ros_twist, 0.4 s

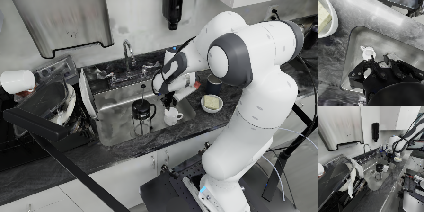R 435 -27 53, 0 -1 -100, -20 98 -1, 43. Camera -167 375 863, 58 -32 -75, -48 -88 0

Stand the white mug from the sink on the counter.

twist: {linear: {x: 0.023, y: -0.002, z: -0.077}, angular: {x: -0.01, y: 0.02, z: 0.04}}
gripper: {position: 0.042}
